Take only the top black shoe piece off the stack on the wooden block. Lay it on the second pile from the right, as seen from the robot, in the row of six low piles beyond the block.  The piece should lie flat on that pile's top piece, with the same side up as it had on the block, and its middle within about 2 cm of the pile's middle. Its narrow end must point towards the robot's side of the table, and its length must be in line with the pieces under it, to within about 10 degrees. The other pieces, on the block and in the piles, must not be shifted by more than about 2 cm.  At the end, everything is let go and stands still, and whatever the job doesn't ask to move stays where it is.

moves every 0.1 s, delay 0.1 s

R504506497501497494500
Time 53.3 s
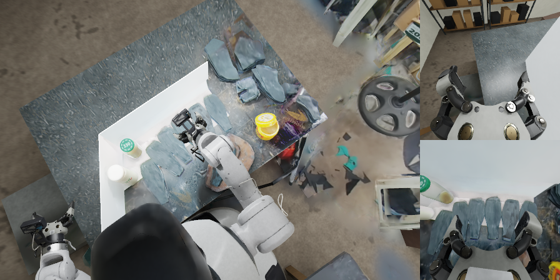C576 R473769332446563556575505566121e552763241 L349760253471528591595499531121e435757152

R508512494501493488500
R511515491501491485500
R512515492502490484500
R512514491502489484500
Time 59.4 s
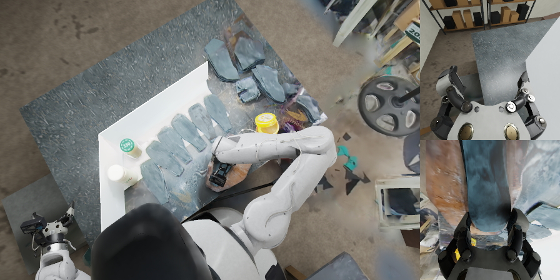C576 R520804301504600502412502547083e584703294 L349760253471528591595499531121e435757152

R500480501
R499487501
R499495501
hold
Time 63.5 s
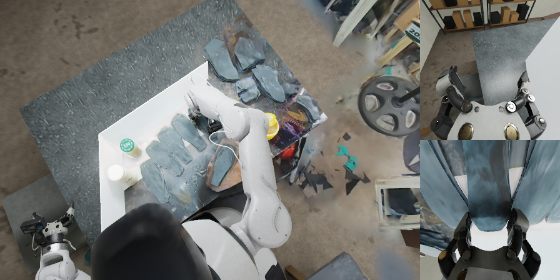C576 R493810358500600504412502453083e528697311 L349760253471528591595499531121e435757152

R499501499500500500514
R499501499500500500508
hold
hold
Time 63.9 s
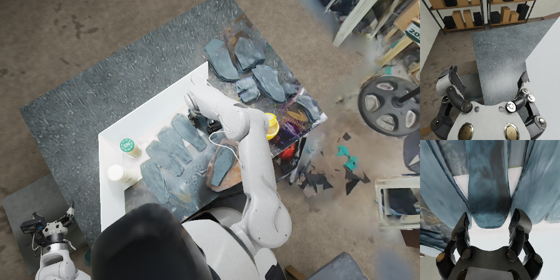C576 R492810357500600504412502453091e528697311 L349760253471528591595499531121e435757152

hold
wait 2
R500492500500500500505
R500484500500500500505
R504472498500500500510
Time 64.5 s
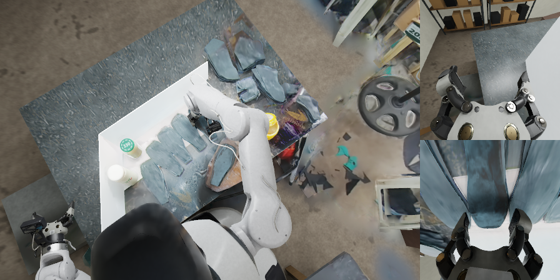C576 R492808357500600504412502453095e530694311 L349760253471528591595499531121e435757152

R508466494500500500507
R510468489
R511472485
R508484490
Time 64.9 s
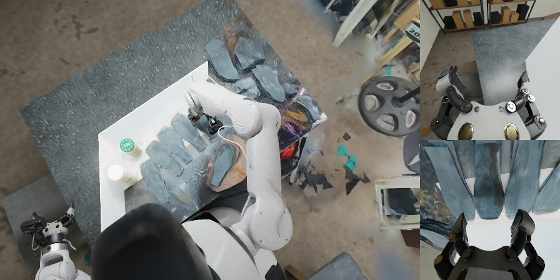C576 R495796352501600503412502453101e535685311 L349760253471528591595499531121e435757152

R503493498
R502499501
R502499501
R502499501
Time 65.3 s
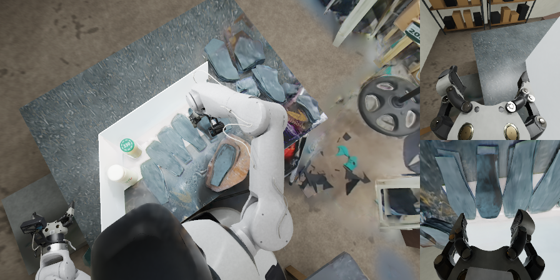C576 R495794351500600503412502453101e538681311 L349760253471528591595499531121e435757152

R502500501
R501500501
hold
hold
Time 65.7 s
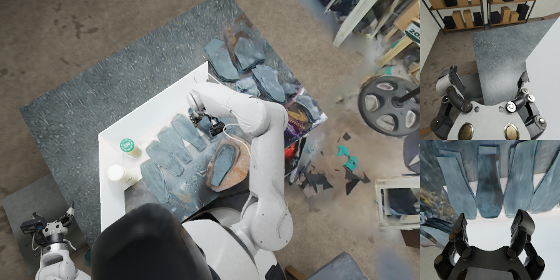C576 R496794351500600504412502453101e538681311 L349760253471528591595499531121e435757152

hold
hold
hold
hold
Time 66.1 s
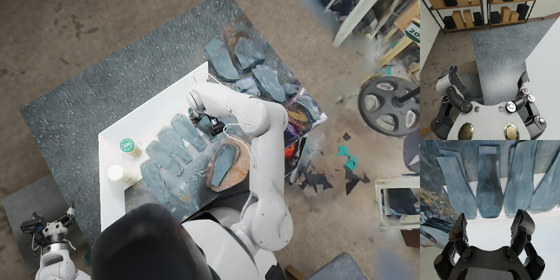C576 R496794351500600504412502453101e538681311 L349760253471528591595499531121e435757152

hold
hold
hold
hold
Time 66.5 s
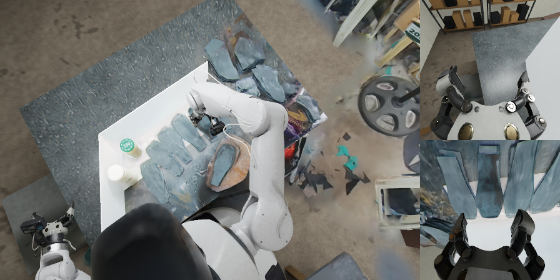C576 R496794351500600504412502453101e538681311 L349760253471528591595499531121e435757152

hold
hold
hold
hold
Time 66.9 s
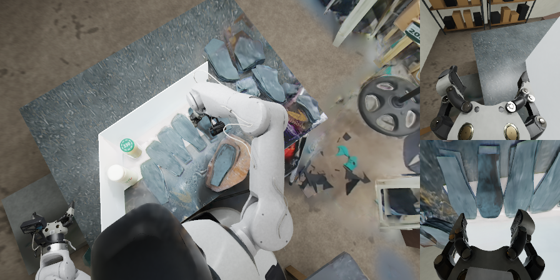C576 R496794351500600504412502453101e538681311 L349760253471528591595499531121e435757152

done
